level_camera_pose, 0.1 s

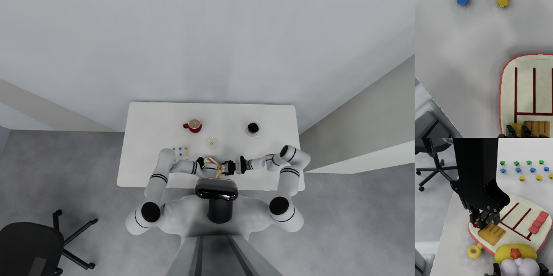R 103 1239 192, -70 71 0, 1 0 100, 52. L 16 1233 138, 3 100 0, 66 -2 75, 12. Camera 1264, 0 95 30, 100 0 0
R526810298430571500501500600052 L504808285503600500566498575012

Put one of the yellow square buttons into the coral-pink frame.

R526810298430571501501500600046 L503808286503600500566498575000
